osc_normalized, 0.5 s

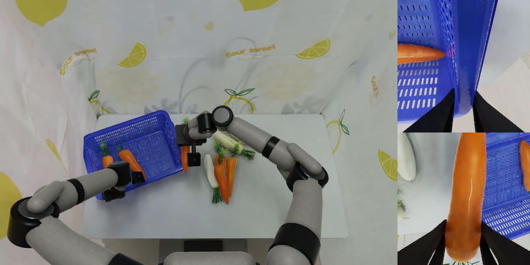R 443 74 153, 9 23 -97, -15 97 22, 37. L 257 337 98, -21 28 -94, -92 -39 9, 21. Camera 35 24 1194, 39 0 -92, 1 -100 0

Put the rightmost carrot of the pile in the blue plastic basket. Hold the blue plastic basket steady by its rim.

[0.097, 0.423, -0.002, 0.119, -0.065, 0.183, 0.53, 0.000, 0.000, 0.000, 0.000, 0.000, 0.000, 0.76]
